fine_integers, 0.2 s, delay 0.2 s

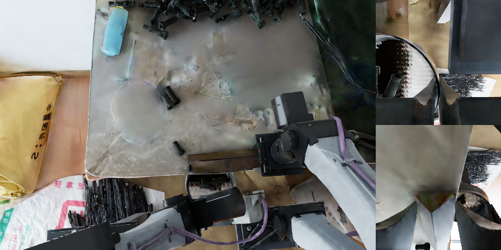R 165 -192 18, -2 -2 -100, -100 4 2, 51. L 48 -81 -41, -3 -55 -84, -100 -3 6, 5. Camera 102 -4 704, 24 -2 -97, -10 -100 0
16529,-19173,1777,21606,-22480,5,5065,4764,-8145,-4074,19245,-18283,5098,502

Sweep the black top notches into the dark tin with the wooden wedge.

15610,-19573,1973,21604,-22225,184,967,4763,-8134,-4079,19235,-18306,5101,0
